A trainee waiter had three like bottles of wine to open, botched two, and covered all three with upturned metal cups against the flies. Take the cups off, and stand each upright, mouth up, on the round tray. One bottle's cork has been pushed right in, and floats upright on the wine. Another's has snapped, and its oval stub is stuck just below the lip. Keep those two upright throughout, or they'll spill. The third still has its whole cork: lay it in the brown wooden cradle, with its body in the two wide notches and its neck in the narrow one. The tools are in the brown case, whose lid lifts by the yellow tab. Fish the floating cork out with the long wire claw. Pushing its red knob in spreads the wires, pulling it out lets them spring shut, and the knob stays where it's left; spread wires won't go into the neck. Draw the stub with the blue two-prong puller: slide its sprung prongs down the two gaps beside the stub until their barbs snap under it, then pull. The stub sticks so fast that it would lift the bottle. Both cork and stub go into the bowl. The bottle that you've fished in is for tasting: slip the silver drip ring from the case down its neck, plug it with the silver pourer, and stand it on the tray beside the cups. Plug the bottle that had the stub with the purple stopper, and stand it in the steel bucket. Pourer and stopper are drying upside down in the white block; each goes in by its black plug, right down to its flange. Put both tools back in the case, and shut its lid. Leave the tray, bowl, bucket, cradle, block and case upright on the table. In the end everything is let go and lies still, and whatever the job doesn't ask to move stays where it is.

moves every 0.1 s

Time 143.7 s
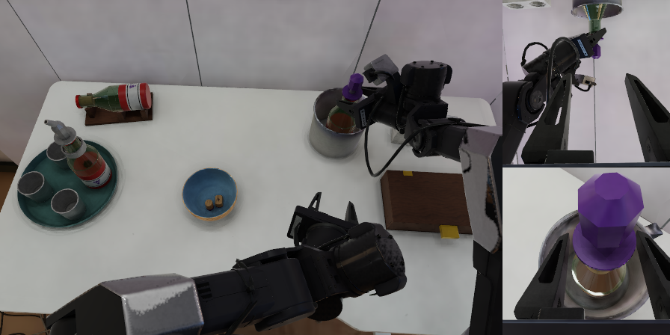C562 R549660378450549571581499558056 L531639308528550582406498533047

R500504499
R500503499
R500502500
hold
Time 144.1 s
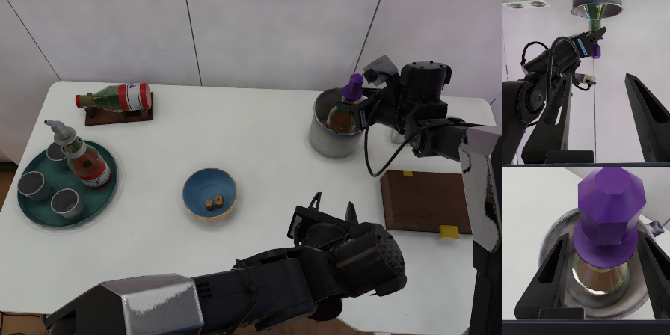C562 R549661377450550571581500558056 L531639308528550582406498533047

R509496487
R519490475
R525476468
R526464468
